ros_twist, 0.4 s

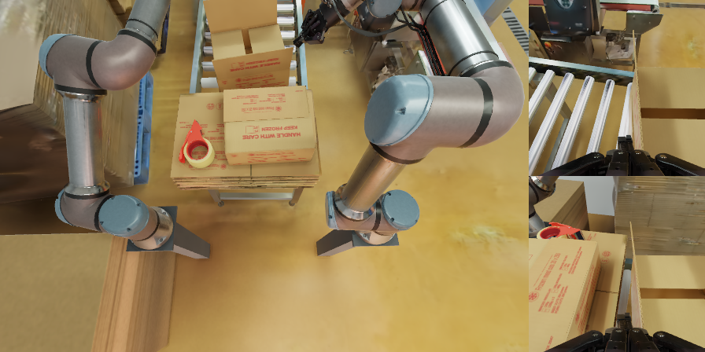R 540 -128 1169, -8 67 -74, 99 14 2, 1. L 839 186 1167, 9 -55 -83, -99 -15 -2, 0. Camera -182 -2 1822, 36 -1 -93, -2 -100 0

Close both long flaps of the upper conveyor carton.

right_twist: {linear: {x: 0.000, y: 0.000, z: 0.000}, angular: {x: 0.00, y: 0.00, z: 0.00}}
right_gripper: {position: 0.000}
left_twist: {linear: {x: -0.002, y: -0.001, z: 0.001}, angular: {x: 0.00, y: 0.00, z: 0.00}}
left_gripper: {position: 0.000}
